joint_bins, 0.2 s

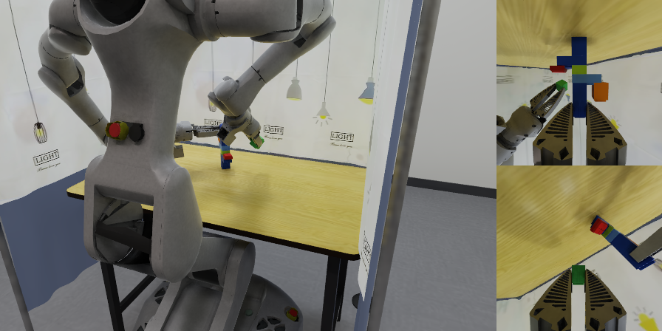R joints 25 -10 -138 -125 -35 -79 57, 545 -7 129, 76 0 -64, 33 86 39, 31. L joints 18 62 115 -77 102 60 27, 545 131 156, 59 -80 -1, 80 59 0, 32. Camera -604 -440 529, 86 35 -38, 37 -93 0

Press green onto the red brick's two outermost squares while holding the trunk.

131 137 101 123 73 128 147 0 128 128 128 128 128 128 128 0
